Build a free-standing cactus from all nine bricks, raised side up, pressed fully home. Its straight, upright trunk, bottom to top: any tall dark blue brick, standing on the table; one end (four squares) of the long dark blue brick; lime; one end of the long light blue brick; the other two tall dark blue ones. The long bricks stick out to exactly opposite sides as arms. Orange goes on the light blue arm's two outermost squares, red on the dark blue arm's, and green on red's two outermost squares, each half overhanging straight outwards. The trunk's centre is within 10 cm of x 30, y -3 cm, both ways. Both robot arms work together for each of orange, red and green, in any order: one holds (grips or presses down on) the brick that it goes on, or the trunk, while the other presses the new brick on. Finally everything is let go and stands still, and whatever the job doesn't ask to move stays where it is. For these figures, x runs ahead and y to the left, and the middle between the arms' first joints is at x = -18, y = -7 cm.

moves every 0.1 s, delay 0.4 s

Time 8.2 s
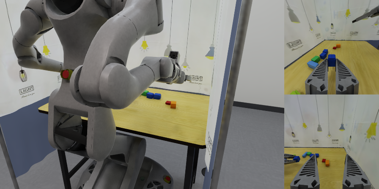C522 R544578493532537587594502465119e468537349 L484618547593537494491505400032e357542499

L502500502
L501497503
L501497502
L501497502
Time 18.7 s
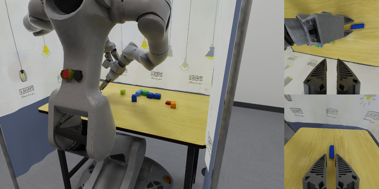C522 R427622565438576518530502595038e502553468 L457586589541589523413530539045e362504520

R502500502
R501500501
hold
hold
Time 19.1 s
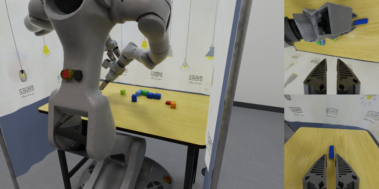C522 R426622565439577519530501595038e503552469 L460583590543587524414531542045e363504520

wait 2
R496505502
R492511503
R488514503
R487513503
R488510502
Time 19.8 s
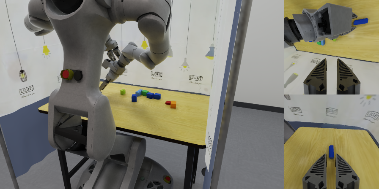C522 R427623566439577519530500595038e502552469 L460583590543587524415531542045e363504520

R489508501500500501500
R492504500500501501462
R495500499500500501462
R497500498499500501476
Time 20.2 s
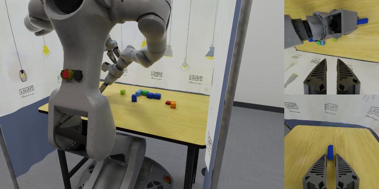C522 R424629567440577519531500595038e497550470 L460583590543587524415531542045e363504520

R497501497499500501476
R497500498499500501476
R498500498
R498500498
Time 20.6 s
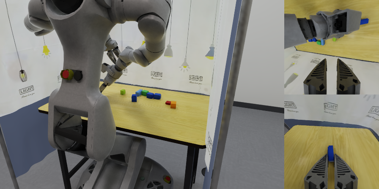C522 R422630568440577520531499595025e495549470 L460583590543587524415531542045e363504520

hold
hold
R500486500
R500473500
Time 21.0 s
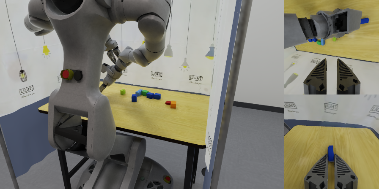C522 R422630568439577520531500595025e495549470 L460583590543587524415531542045e363504520

R500472500501503504490
R501478499502506508490
R503494494501512515490
R505505492500517521490
R513510491497520522490 L507505494501501502500
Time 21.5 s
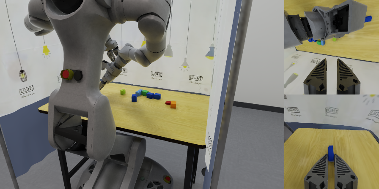C522 R421623567438576520531501595025e497550469 L460583590543587524415531542045e363504520

R517506492496520521490 L513510487503501504500
R524502494495519520490 L523516477503501503500
R529500495495519520490 L529519470
R537499497494520520490 L530521465499500500500
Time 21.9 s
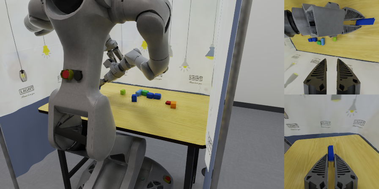C522 R423617568427560534548508587025e503562457 L461583590543587524415530542045e363505520

R540499495493520521490 L530520463498500499500
R544498494493520521490 L525516466497500498500e503507500
R545497494493519521490 L520513471497499498500e502504500
R546496492494518521490 L515504482498499498500
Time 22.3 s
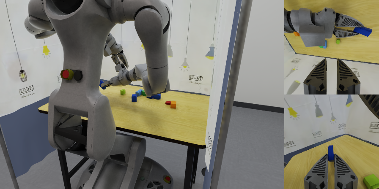C522 R434615569425540553565530570025e501572440 L470589581540588526414526544045e364508520

R548495491494518522490 L511503486
R547493489495517523490 L505503492
R546491488495516524490 L502502496
R537491488497512521490
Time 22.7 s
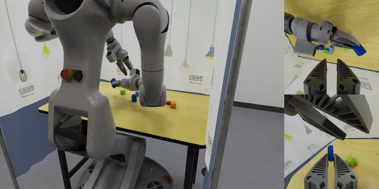C522 R454612569433523570568556547025e497576427 L479595569542587524415530543045e366512521

R529490489499510518490
R519491492500507513490 Le498493501
R512494494500504510490 Le498492501
R506496497500502505490e502501494 L501494503
